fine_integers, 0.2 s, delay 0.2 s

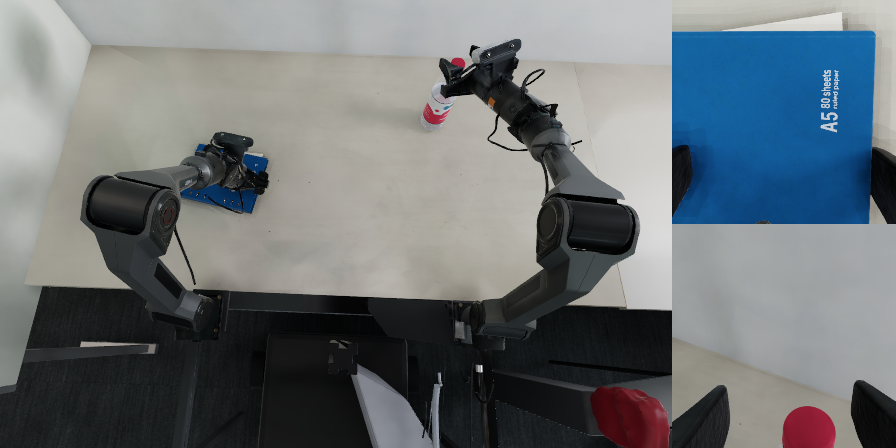R 518 -229 253, 85 43 -30, 45 -89 1, 65. L 332 259 25, 30 6 -95, -18 -98 -12, 99. Camera -41 15 878, 29 0 -96, 3 -100 1
51848,-22891,25253,-22716,-5494,-16700,6535,33187,25947,2452,-30003,3018,-4510,9871

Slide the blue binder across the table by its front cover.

49666,-24619,29531,-22953,-5292,-16821,6588,33700,29476,2466,-30028,2856,-4379,9940
